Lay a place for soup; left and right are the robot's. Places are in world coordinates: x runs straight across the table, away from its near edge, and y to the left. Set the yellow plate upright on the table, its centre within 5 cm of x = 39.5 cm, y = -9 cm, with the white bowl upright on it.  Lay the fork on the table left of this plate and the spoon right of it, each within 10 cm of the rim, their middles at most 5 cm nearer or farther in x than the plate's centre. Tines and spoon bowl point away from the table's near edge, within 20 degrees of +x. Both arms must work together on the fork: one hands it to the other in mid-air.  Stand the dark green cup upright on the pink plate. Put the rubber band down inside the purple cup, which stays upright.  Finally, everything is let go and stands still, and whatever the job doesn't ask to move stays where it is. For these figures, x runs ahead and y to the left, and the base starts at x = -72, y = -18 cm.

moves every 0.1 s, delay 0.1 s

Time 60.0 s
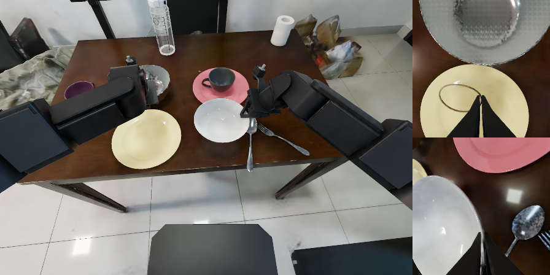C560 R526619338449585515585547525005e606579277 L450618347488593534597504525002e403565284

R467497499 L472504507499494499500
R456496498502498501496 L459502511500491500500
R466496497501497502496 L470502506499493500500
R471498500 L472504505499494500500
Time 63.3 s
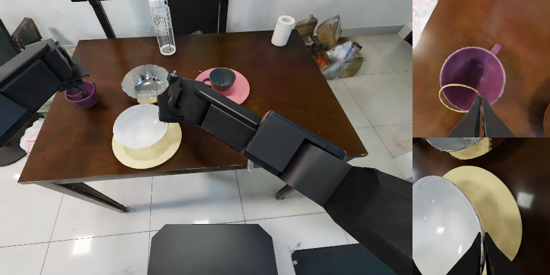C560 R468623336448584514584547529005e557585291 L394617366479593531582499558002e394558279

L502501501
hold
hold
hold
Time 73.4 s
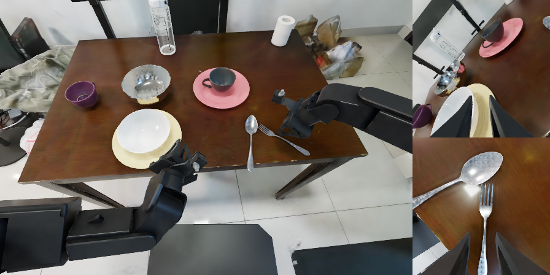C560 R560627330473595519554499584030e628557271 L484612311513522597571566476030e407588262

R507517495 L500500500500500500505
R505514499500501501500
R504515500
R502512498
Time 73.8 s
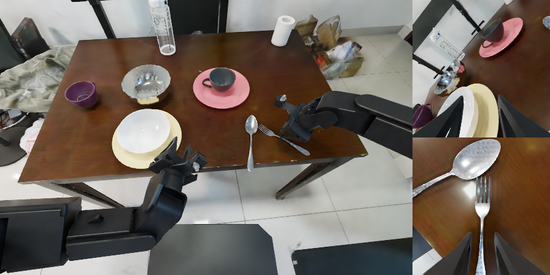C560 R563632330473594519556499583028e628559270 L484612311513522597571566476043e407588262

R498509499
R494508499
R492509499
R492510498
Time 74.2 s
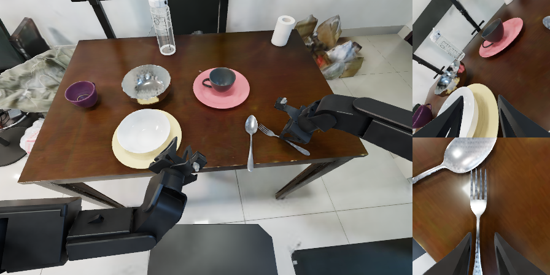C560 R564635330474594520556499583028e627559270 L484612311513522597571566476043e407588262

R493510499
R494508499
R495505498
R495503498
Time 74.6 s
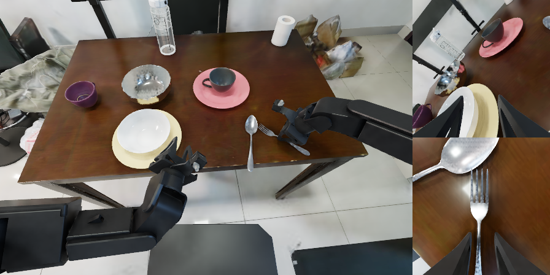C560 R563637330474594519556499583028e626561270 L484612311513522597571566476043e407588262

R495502498
R495502498
R495502498
R496502498
R498501499
hold
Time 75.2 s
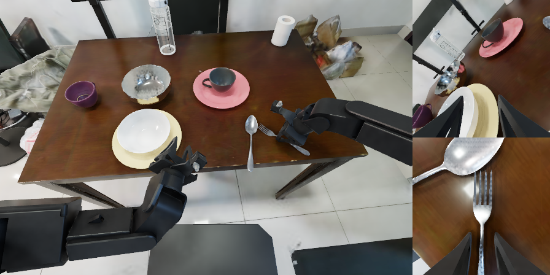C560 R562638330473594519556500583028e626561270 L484612311513522597571566476043e407588262

hold
R499500500500500501471
R499500500500500500471
R500500500500500500486
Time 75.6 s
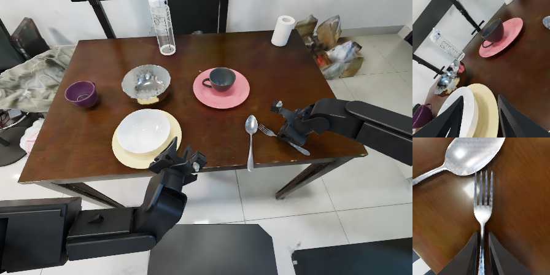C560 R562638330473594519556500583010e626561270 L484612311513522597571566476043e407588262

R499500500500500500495
R500500500500500500495
R499500500500500501495
R504496497
R508492495
R506482495
R505472495
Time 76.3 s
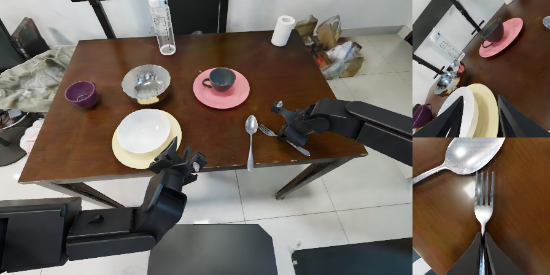C560 R563638329473595518556500583006e626561270 L484612311513522597571566476043e407588262

R491468502502505504495
R480470507502510508495
R472476506501511510495
R467482505500511510495
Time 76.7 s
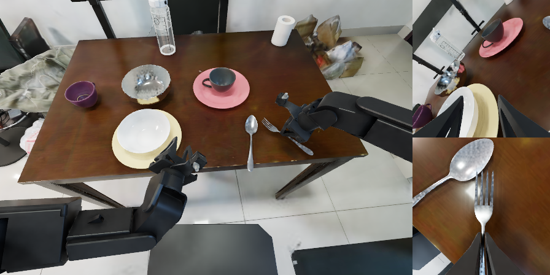C560 R562630330472594520566504575006e628560268 L484612311513522597571566476043e407588262

R462485502500510511495
R462483504501510511495
R466483504500511511495
R465483504500511511495
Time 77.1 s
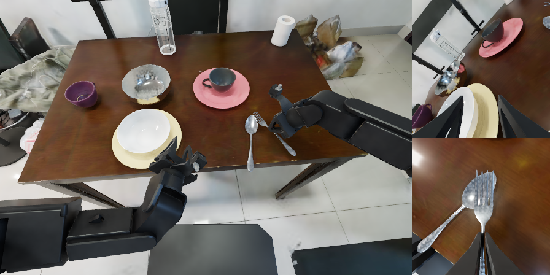C560 R551627332465590525578513561006e624566269 L484612311513522597571566476043e407588262

R464484504501510511495e483523499
R464483504501510511495e481524499
R465484505500511511495
R466483505501511510495
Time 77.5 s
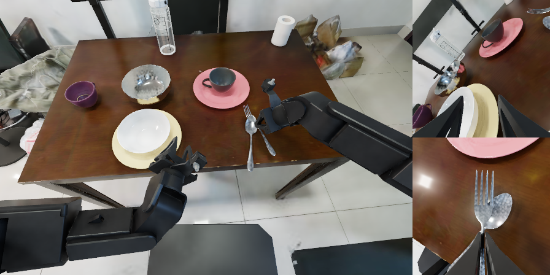C560 R539625334460586530586524545006e617575269 L484612311513522597571566476043e407588262

R467482506501511510495
R466483504501511511495
R467483506501512511495
R468484505500512511495
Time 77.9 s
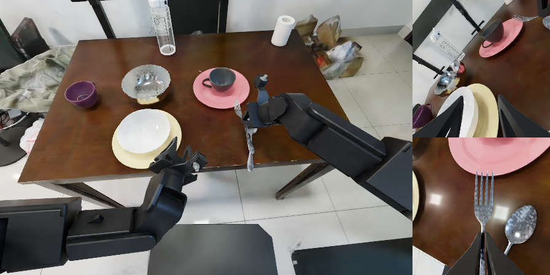C560 R528622336457582537590535527006e608583270 L484612311513522597571566476043e407588262

R468484506501512511495
R469483507501512510495
R469484506501512510495
R469483507502513511495e463521496
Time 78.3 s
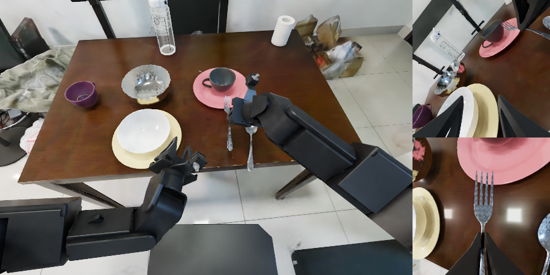C560 R517620338455578544588546509006e595591271 L484612311513522597571566476043e407588262

R470485506501513511495e461521494
R471488506499513511495
R484490506500508506495
R488492507500507505495
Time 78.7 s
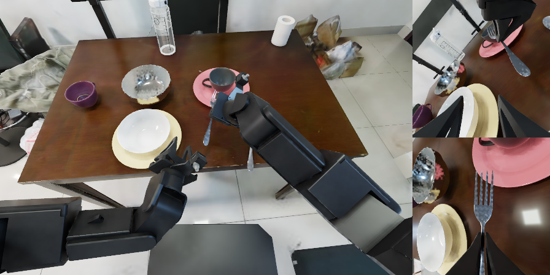C560 R504616339453572551582558495006e581598269 L484612311513522597571566476043e407588262

R493496509500510504495
R486496507500509506495
R489496503500505504495
R496498504499505503495
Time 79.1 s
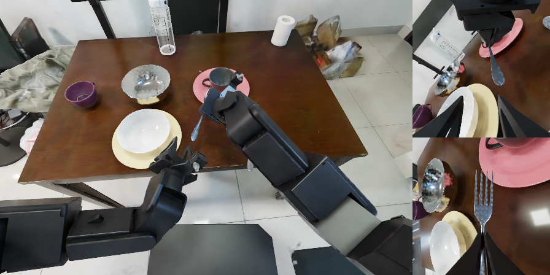C560 R498614341454569556577563486006e572601268 L484612311513522597571566476043e407588262

R499498507500506502495
R495497505500505503495
R493497504500504503495
R497498505500505502495
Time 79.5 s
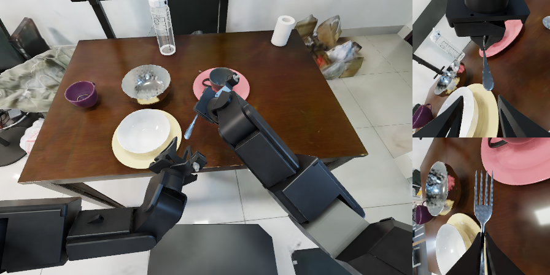C560 R496614342455568558574565482006e568602267 L484612311513522597571566476043e407588262

R498498505499505502495
R497498504499504503495
R500498504500503502495
R503500503
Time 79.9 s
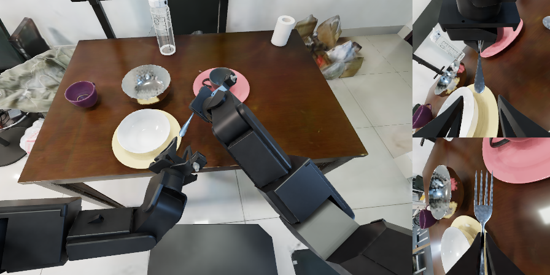C560 R493613343456567559571567478005e563603267 L484612311513522597571566476043e407588262

R504499503
R504499503
R504498503
R504498503
R503499503
R502499502
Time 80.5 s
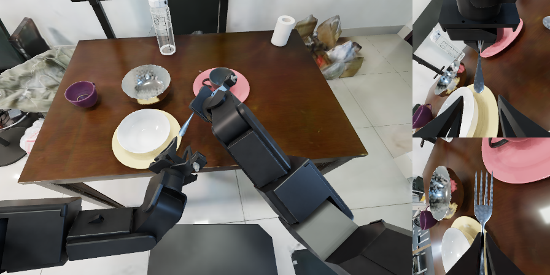C560 R493613343456567560571567477005e563603266 L484612311513522597571566476043e407588262

R502499501
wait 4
L500503511
L500506519
L499506517
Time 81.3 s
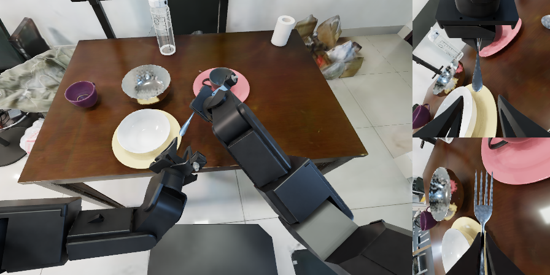C560 R494613343456567560571567477005e563603266 L484614312513523596571566475043e407588262

L502500518
L503502517
L503501518
L502499512
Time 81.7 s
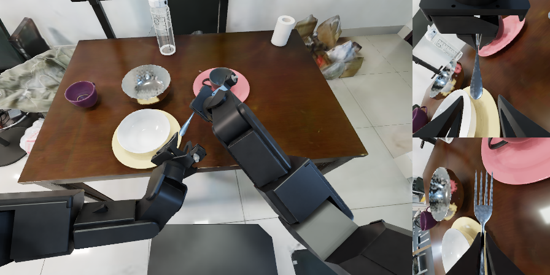C560 R494613343456567560571567477005e563603266 L484616317513523596571566475043e408587265

L502499510
L502499511
L503499513
L503498512
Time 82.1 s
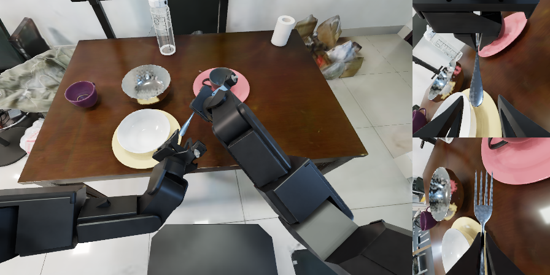C560 R494613343456567560571567477005e563603266 L484617320513523596571566475043e409587266

L503499512
L502499512
L501498509
L501497506
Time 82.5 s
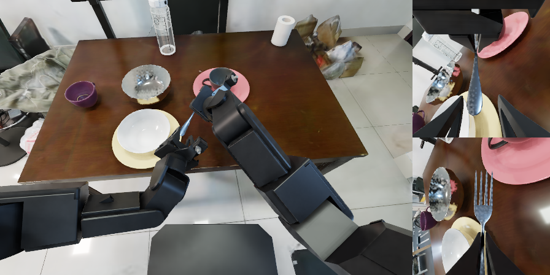C560 R494613343456567560571567477005e563603266 L485618322513523596570566475043e410586268

L501497505
L501497505
L501496505
L501497504
L500498503
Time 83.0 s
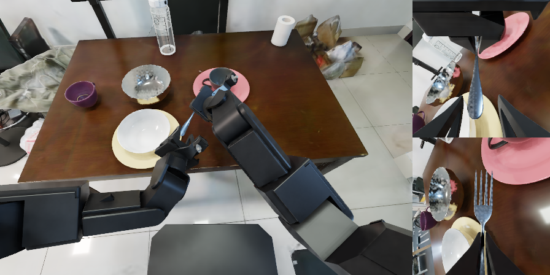C560 R494613343456567560571567477005e563603266 L485617323513523597570566475043e410586268

L500499502
L500499502
hold
hold
